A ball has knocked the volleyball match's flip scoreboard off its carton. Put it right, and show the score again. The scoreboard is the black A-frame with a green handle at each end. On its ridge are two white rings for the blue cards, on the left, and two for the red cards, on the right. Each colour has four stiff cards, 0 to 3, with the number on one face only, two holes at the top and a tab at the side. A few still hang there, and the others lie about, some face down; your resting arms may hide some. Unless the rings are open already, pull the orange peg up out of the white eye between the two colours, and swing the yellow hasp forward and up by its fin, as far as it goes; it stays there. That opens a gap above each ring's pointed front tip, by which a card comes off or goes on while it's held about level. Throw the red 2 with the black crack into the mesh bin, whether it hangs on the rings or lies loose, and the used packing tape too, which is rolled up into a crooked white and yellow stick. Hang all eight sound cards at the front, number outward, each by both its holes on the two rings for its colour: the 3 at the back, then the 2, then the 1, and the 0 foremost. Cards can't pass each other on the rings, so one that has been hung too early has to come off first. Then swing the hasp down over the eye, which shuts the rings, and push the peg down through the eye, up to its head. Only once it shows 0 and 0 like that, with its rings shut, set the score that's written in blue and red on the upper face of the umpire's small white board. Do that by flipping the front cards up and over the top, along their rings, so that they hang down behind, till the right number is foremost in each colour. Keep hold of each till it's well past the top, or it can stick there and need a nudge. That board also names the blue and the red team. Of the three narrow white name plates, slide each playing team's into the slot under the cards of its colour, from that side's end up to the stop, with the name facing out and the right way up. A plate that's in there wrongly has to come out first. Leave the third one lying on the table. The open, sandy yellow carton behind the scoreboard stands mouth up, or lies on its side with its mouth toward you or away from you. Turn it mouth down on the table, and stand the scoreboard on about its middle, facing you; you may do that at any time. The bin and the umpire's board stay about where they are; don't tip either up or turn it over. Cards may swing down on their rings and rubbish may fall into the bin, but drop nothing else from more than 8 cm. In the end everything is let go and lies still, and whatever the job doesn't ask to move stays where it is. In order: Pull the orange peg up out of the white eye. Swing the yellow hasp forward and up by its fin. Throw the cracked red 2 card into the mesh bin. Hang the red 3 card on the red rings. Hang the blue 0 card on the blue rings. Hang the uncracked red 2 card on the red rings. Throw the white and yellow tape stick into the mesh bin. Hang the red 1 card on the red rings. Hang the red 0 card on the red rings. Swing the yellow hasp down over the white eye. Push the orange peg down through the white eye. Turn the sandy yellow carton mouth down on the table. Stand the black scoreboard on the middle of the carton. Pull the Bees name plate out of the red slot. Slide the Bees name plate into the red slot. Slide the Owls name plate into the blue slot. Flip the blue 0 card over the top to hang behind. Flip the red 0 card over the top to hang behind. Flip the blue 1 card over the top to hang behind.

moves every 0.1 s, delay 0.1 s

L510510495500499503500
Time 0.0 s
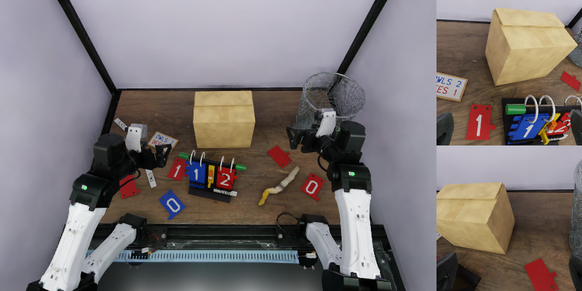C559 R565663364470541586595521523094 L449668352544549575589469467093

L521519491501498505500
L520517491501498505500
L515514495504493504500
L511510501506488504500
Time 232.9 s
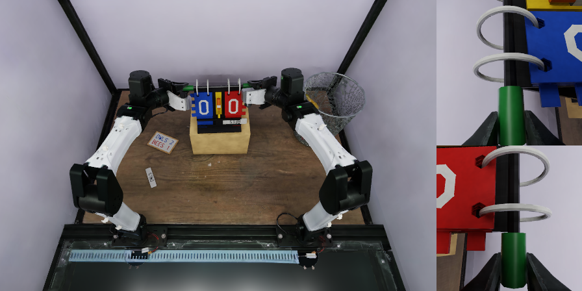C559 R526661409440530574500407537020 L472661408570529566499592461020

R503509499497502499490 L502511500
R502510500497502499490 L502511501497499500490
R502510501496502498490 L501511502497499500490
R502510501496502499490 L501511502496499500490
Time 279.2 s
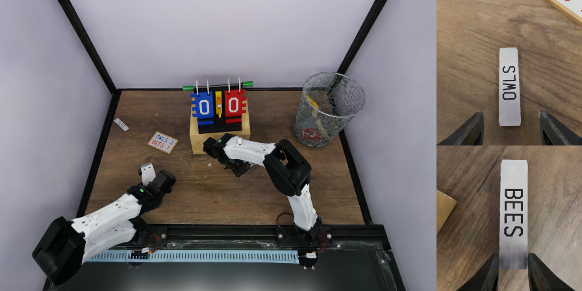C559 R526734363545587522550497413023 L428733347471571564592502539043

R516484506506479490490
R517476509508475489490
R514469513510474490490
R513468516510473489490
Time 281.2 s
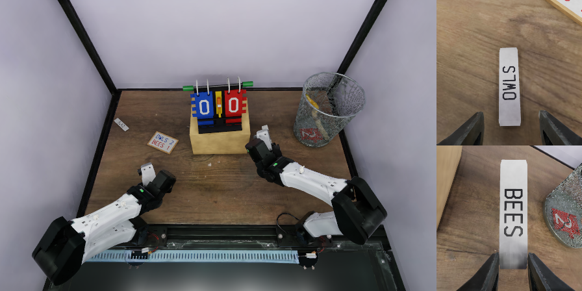C559 R550711375525554580588453504023 L428733347471571564592502539043

R497469517511472489490
R496469516512471489490
R496469515512471489490
R495470513513471488490
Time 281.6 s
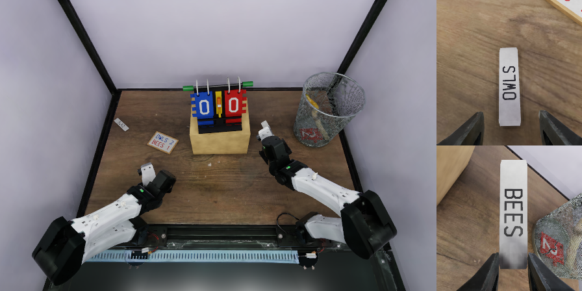C559 R554705379511548587577441523023 L428733347471571564592502539043

R494470513514470488490
R493470512514470488490
R492469511514470488490
R491468510515469488490
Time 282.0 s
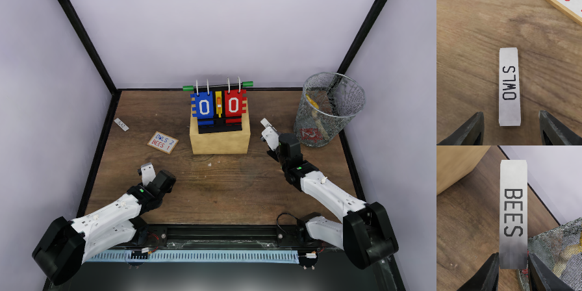C559 R557702382498544590562430536023 L428733347471571564592502539043

R490468509516469488490
R489467509517468488490
R487466509517468488490
R485465509518468488490
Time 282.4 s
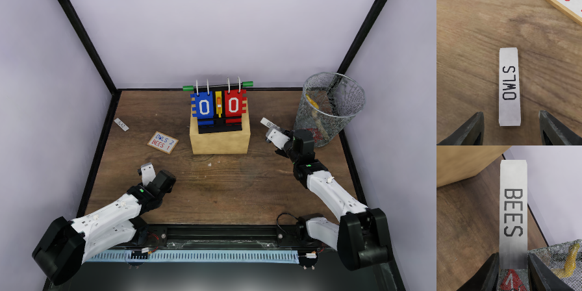C559 R560699384482541589544422545023 L428733347471571564592502539043

R483463511518468488490
R482460513519468488490
R483459513520468487490
R482463512519469487490
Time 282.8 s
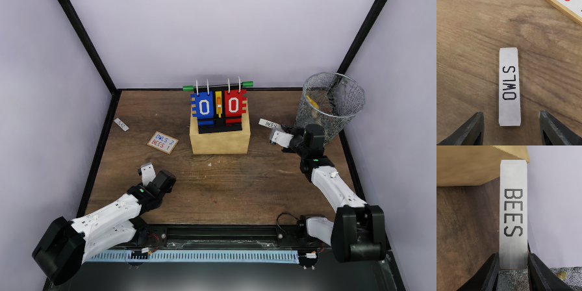C559 R559695388465538586523415547023 L428733347471571564592502539043

R480469510518470487490
R474480509515475490490
R471488508513480493490
R471492507511484496490
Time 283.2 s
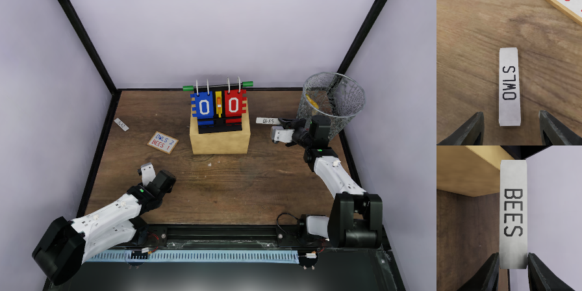C559 R556693391453536581505410543023 L428733347471571564592502539043

R472488508511488498490
R474482508512491500490
R478479508512493501490
R482478508512495501490
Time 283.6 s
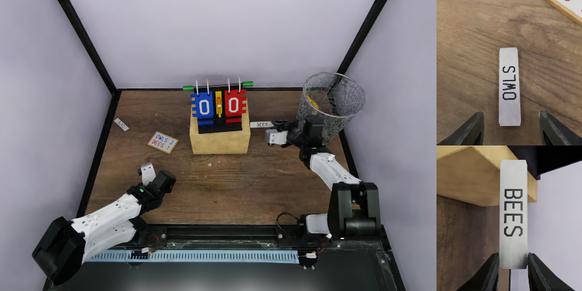C559 R551697392447537576499410543023 L428733347471571564592502539043

R485480508510497501490
R485482508510498501490
R486483508509498502490
R488482508509498502490
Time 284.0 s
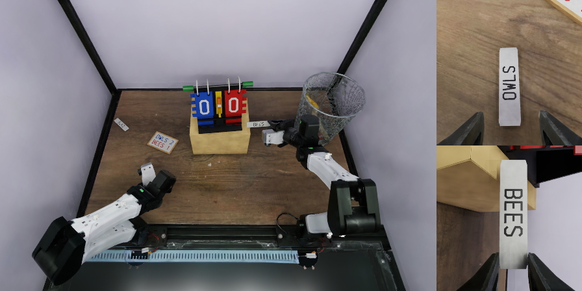C559 R548698393446536576497409541023 L428733347471571564592502539043

R491482507509498502490
R492480506508498502490
R492480505508498503490
R492480504508498503490
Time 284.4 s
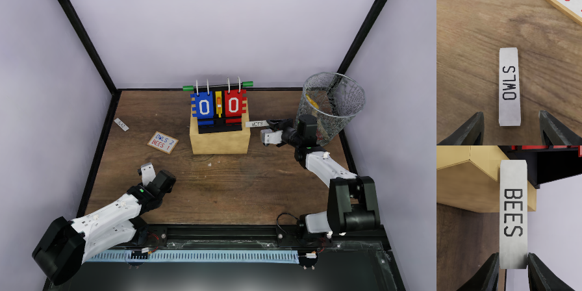C559 R547698393446536576496409541023 L428733347471571564592502539043

R492480504508498503490
R493481504507498503490
R496485503505499502490
R498489502504499502490
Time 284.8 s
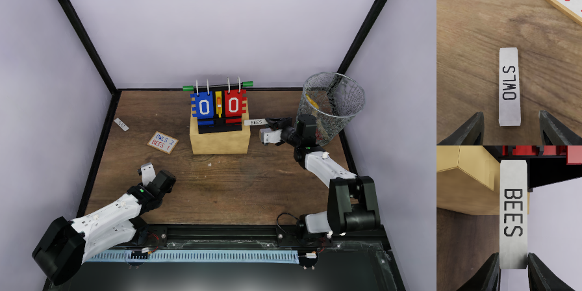C559 R546696394445532577497407537023 L428733347471571564592502539043

R498493501
R498496499
R499499499
R499500498
